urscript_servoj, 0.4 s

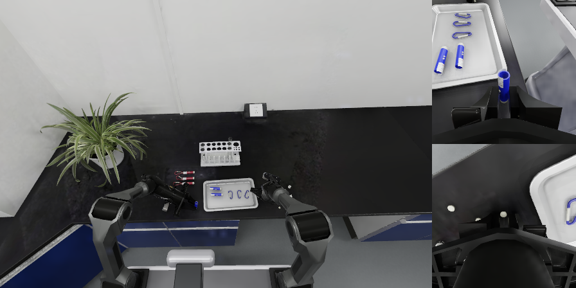R joints 9 104 -51 -15 31 44, 338 -277 15, 25 -11 -96, 40 92 0, 12. L joints -11 117 -62 -60 62 -52, 296 72 43, -17 -75 -64, -98 17 7, 12. Camera -56 -58 921, 63 2 -77, 0 -100 -3
servoj([0.1602, 1.8156, -0.8907, -0.2651, 0.5399, 0.7754]) # right
rq_move(220) # right
servoj([-0.1847, 2.0494, -1.0766, -1.0520, 1.0829, -0.9051]) # left
rq_move(219) # left

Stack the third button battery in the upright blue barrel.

servoj([0.1726, 1.7467, -0.8735, -0.2485, 0.5473, 0.7720]) # right
rq_move(244) # right
rq_move(255) # left
